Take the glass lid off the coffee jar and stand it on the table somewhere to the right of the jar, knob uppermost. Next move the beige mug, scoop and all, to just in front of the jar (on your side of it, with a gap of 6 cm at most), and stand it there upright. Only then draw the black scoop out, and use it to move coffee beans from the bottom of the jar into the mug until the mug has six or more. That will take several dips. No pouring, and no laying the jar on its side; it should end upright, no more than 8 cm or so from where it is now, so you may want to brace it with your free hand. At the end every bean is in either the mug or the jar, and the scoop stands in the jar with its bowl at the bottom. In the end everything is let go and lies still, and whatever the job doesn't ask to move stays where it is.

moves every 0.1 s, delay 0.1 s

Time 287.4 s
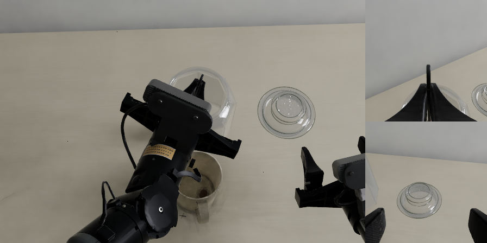C566 R555680322484542589598500518082 L506662339532529590592514463002

L501519499499499500498
L503512498499500496498
L504507499498500492498
L503507500496500488498
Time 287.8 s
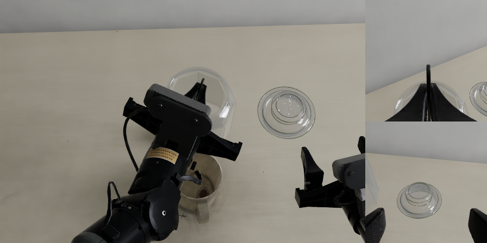C566 R555680322484542589598500518082 L506665339533529590592511463002

L500508502494500485498
L494512502491500482498
L486515502489500480498
L483518504488500478498
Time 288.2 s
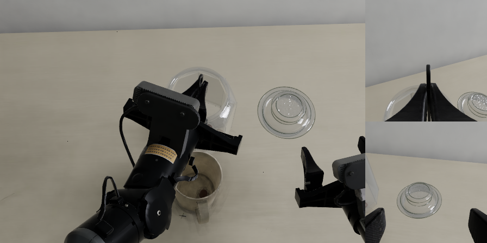C566 R555680322484542589598500518082 L506664340537527589593493463002

L484518506488501475498
L487520511488501473498
L486525515488501472498
L482532520488500472498
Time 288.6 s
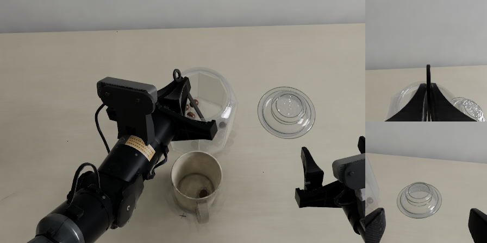C566 R555680322484542589598500518082 L499668344544526586587464467002

L481534521489501472498
L492524509493502485498
L504513496497504497498
L505498493498503503498
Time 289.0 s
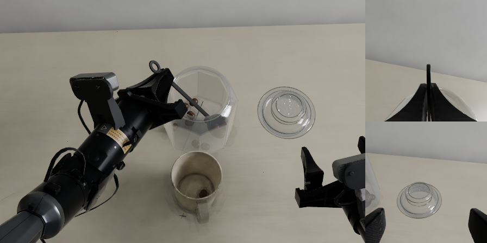C566 R555680322484542589598500518082 L494673350549521584575441471002

L504484493498502503498
L496477495495501494498
L488472498494499485498
L484476502493498479498
